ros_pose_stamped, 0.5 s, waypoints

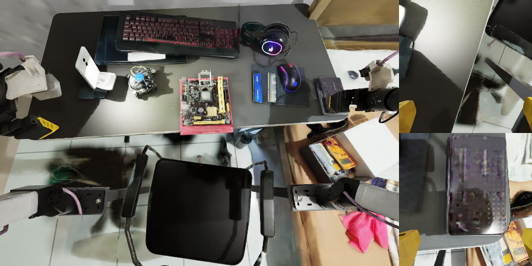R 301 -495 93, 48 -10 -87, 4 -99 13, 92. L 227 367 187, 8 -23 -97, -93 -38 1, 94. Camera 56 5 547, 29 -2 -96, -1 -100 1
right_pose: {position: {x: 0.3011, y: -0.4949, z: 0.0925}, orientation: {x: 0.967, y: 0.035, z: 0.247, w: 0.060}}
right_gripper: {position: 0.0921}
left_pose: {position: {x: 0.2268, y: 0.3667, z: 0.1869}, orientation: {x: 0.824, y: -0.554, z: 0.097, w: 0.072}}
left_gripper: {position: 0.0938}

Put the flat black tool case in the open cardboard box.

right_pose: {position: {x: 0.3136, y: -0.5015, z: 0.1085}, orientation: {x: 0.955, y: 0.023, z: 0.286, w: 0.076}}
right_gripper: {position: 0.0930}
left_pose: {position: {x: 0.2266, y: 0.3666, z: 0.1865}, orientation: {x: 0.824, y: -0.554, z: 0.096, w: 0.072}}
left_gripper: {position: 0.0944}
